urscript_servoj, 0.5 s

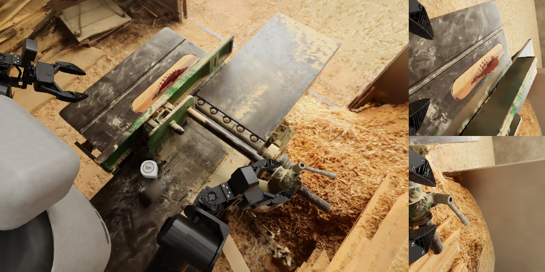R joints 0 0 11 -138 -14 58 -37, 532 -219 160, 91 -27 -32, -29 -96 0, 64. L joints 34 8 61 -141 0 44 -77, 262 448 102, 74 -29 -60, -38 -92 -2, 92. Camera 223 -247 844, 28 35 -90, 78 -63 0
servoj([0.0022, -0.0028, 0.1856, -2.4148, -0.2524, 1.0178, -0.6542]) # right
rq_move(79) # right
servoj([0.5877, 0.1353, 1.0561, -2.4530, -0.0027, 0.7762, -1.3423]) # left
rq_move(0) # left

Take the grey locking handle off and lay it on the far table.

servoj([-0.0459, -0.0029, 0.2283, -2.3488, -0.2794, 0.9768, -0.7378]) # right
rq_move(88) # right
